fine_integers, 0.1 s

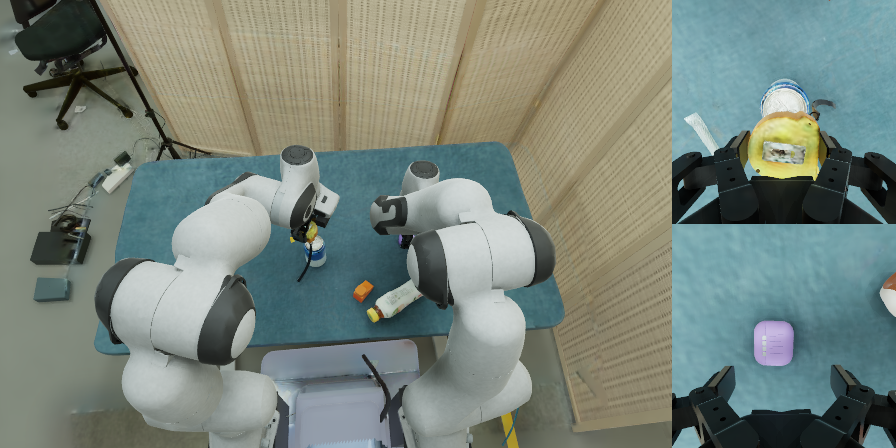R 503 -220 71, 0 1 -100, -99 17 1, 85. L 465 75 182, 0 0 -100, -91 41 0, 57. Camera -110 2 1204, 50 -1 -87, -2 -100 -1
50290,-22021,7098,-20266,24005,109,8498,46506,7540,18191,17048,-26334,27,5689

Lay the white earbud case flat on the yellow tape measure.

51197,-23367,6008,-20294,24025,52,8500,46370,7500,18399,17060,-26373,22,1692
